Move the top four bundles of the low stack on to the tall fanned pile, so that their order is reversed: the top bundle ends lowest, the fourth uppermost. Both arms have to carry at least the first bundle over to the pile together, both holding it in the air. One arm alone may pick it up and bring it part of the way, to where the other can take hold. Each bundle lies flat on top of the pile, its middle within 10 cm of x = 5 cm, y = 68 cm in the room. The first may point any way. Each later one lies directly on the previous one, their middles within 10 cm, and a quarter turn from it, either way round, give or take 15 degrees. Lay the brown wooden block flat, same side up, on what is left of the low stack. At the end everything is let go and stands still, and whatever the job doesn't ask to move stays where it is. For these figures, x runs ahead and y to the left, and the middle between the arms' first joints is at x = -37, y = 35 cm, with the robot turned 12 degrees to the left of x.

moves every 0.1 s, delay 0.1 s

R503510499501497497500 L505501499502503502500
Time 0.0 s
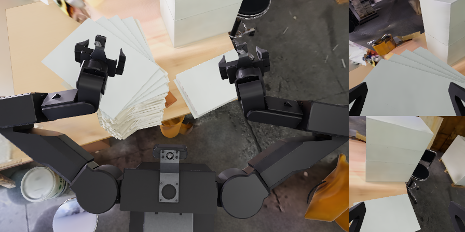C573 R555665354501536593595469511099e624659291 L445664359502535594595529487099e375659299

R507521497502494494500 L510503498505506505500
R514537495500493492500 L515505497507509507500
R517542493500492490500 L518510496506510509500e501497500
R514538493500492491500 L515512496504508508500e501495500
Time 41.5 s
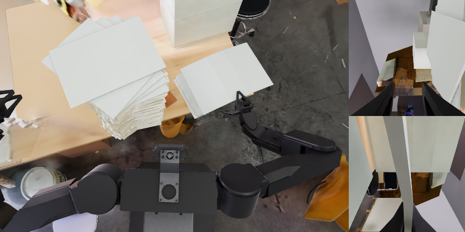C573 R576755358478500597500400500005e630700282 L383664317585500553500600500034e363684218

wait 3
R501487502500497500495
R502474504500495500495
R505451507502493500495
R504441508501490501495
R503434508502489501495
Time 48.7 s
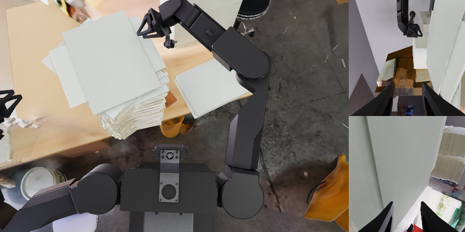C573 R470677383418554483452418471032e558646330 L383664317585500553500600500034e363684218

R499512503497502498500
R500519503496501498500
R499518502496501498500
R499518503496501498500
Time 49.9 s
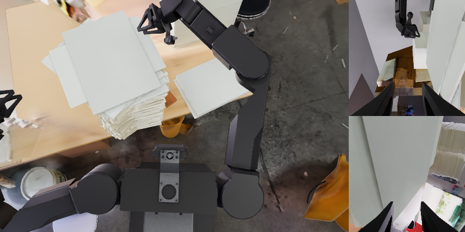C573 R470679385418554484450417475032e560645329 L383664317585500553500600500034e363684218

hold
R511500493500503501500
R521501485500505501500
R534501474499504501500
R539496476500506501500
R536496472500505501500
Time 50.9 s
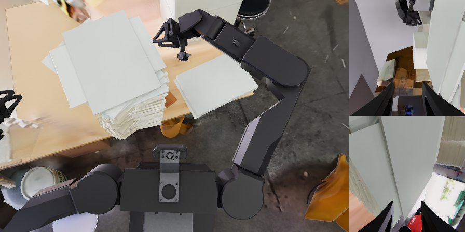C573 R487682371415553495449416484032e583643321 L383664317585500553500600500034e363684218

R528496481500504501500
R523498479500503501506
R525501478500505501506
R536502473500506502500
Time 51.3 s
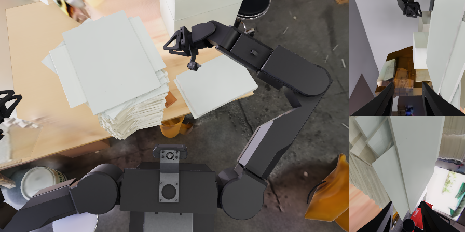C573 R496683364414552501448415489037e595643314 L383664317585500553500600500034e363684218

R529498483501505502500
R525503481500504501500e525499478
R525507480500505501500e526501476
R535510477500507501500
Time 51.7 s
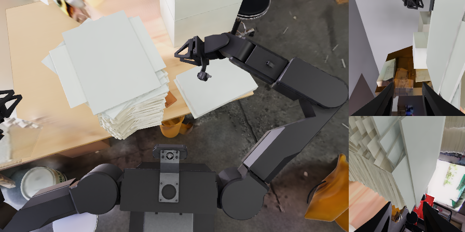C573 R506684358414551508449414492037e606644306 L383664317585500553500600500034e363684218

R528506486500506502500
R524510484500504501508
R525513484500505501508
R534518481499507502505
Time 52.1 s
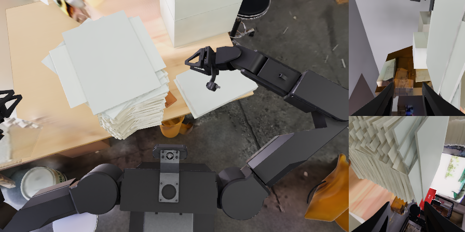C573 R515688352414549515450413497044e615647297 L383664317585500553500600500034e363684218

R527513489500506501500
R522516489500505501506
R523522490500506501506
R531529487498507502500
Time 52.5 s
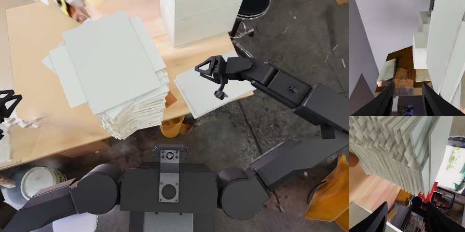C573 R524694349415548523451413501049e622651290 L383664317585500553500600500034e363684218

R524521491498506501500
R519521492499505501506
R520524493501505501506
R528534492498507501500
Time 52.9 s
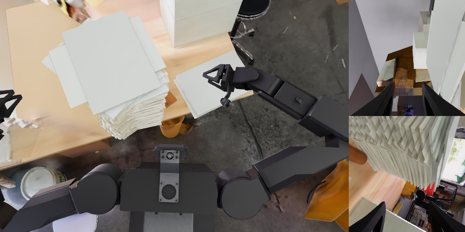C573 R532702347416546529453412504054e627657284 L383664317585500553500600500034e363684218

R522525494498505501500
R517522496499504501507
R518526497500505501507
R525536497499508501505
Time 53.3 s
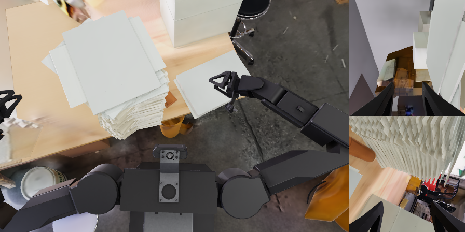C573 R539712347418546534454411508060e631662280 L383664317585500553500600500034e363684218

R519526497498506501500
R517523498499505501507
R519525500501505501507e507517489
R528537500498508501500e508521487
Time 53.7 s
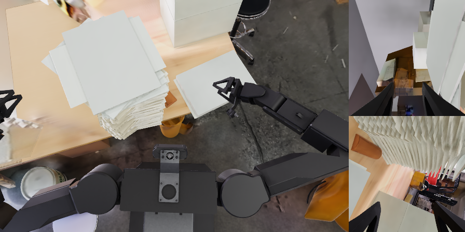C573 R544722345419545538456411511066e632667277 L383664317585500553500600500034e363684218

R523526501498507501500
R520520503500506500507
R521523503502506501507
R527536501499508500500
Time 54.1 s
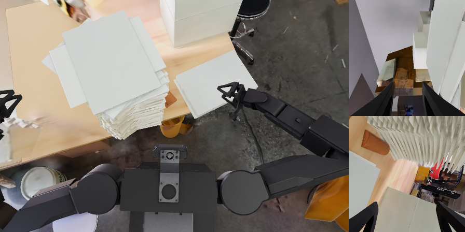C573 R550731346420542543459410513073e634672276 L383664317585500553500600500034e363684218

R524530499497507499500
R522525500499506500507
R523525501501506501507e504514493
R529539499498508499500e503517494
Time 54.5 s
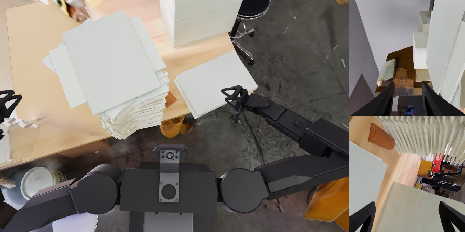C573 R556742346423542547461409518079e634676276 L383664317585500553500600500034e363684218

R524527500499507499500
R522520503501506499507
R523522503501506500507
R528536499498507499500
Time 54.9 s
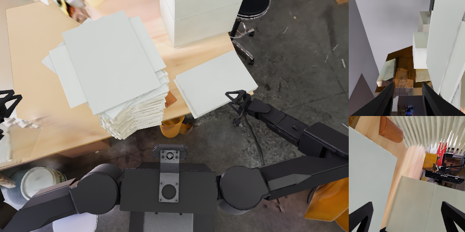C573 R564751347426541554464409521085e634680276 L383664317585500553500600500034e363684218

R520528498499505499500
R518526499499504499506
R516527501500504500506
R521537500499506500500e497521505
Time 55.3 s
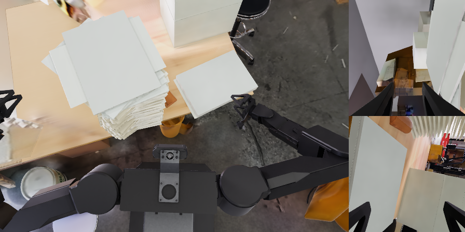C573 R572764347431541559467409525090e634686277 L383664317585500553500600500034e363684218

R516529498498504499500e499517501
R515526501499504500507
R514522508502504501507
R517533507500505500500
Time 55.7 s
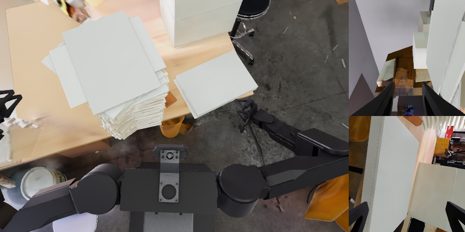C573 R577772348433540563469409526096e633691279 L383664317585500553500600500034e363684218

R513528501499504499500
R510527503500503499500
R506530507500503500500
R505539507
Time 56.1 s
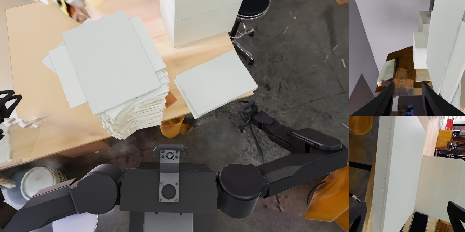C573 R581785349437541566471409529096e629700284 L383664317585500553500600500034e363684218

R504528504
R505522506
R503518507501502500500
R498519506
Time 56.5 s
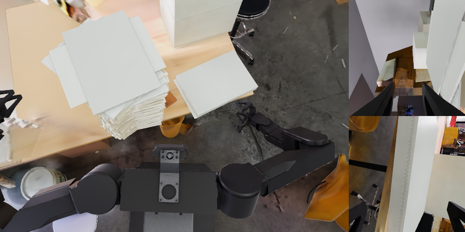C573 R582793351438542566471409530096e625706288 L383664317585500553500600500034e363684218

R496516504
R499510505
R501508505
R500507504
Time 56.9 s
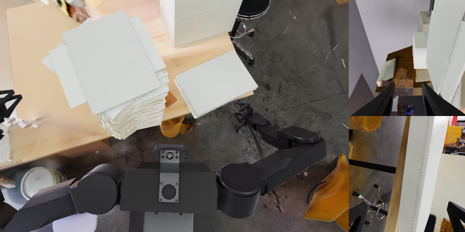C573 R581799352438542566471409530096e622711291 L383664317585500553500600500034e363684218

R499507503
R498506503
R499506503
R499504502
